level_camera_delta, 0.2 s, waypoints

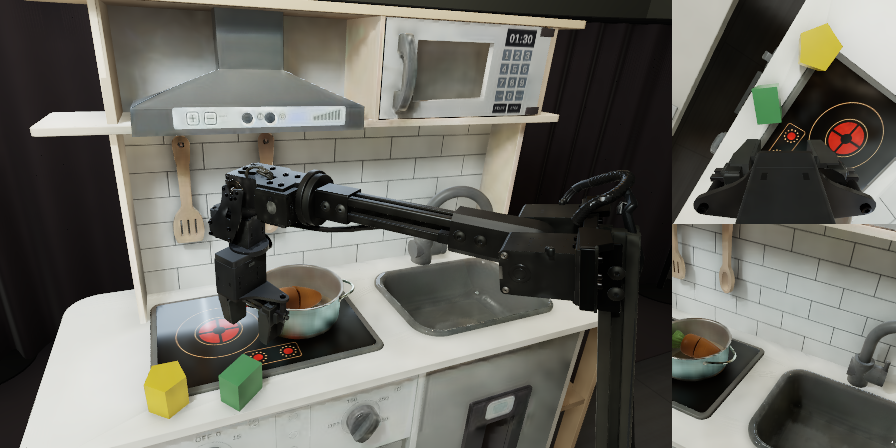R -82 281 398, -2 100 6, -81 -5 58, 42. Camera 351, 1 38 93, 100 -3 0

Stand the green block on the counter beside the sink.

R492510466494486497499
